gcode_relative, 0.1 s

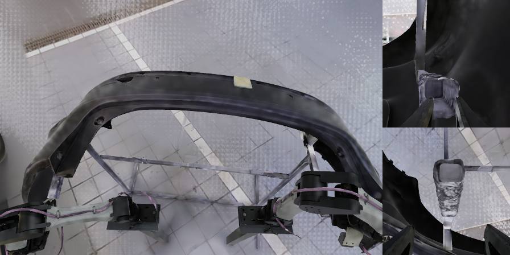R 4 -518 1222, 45 -2 -89, 8 100 1, 62. L 45 661 1082, 94 19 -29, -22 97 -8, 20. Camera -168 11 2097, 52 3 -85, 2 -100 -2

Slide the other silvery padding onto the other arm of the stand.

T1 G91 G1 X0.0 Y0.0 Z0.0 A0.0 B0.0 C0.0 S62.4
T2 G91 G1 X1.9 Y0.0 Z0.3 A0.0 B0.0 C-0.3 S19.7
